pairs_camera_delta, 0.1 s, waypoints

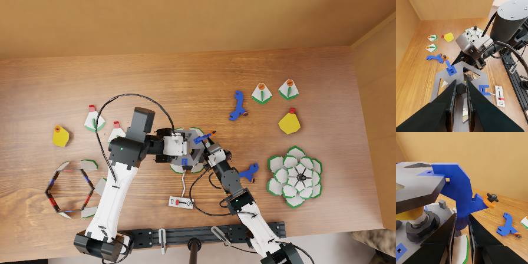R 30 35 958, -46 -82 34, 88 -48 4, 19. L -41 48 864, 77 9 64, -1 99 -12, 16. Camera 1115, 1 -12 -99

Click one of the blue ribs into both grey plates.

R: position x=-1 y=-5 z=-15 rotation rx=+0.6 ry=-1.0 rz=-2.1 grip=-19 | L: position x=+1 y=+1 z=-1 rotation rx=+0.4 ry=+0.1 rz=-0.2 grip=-16
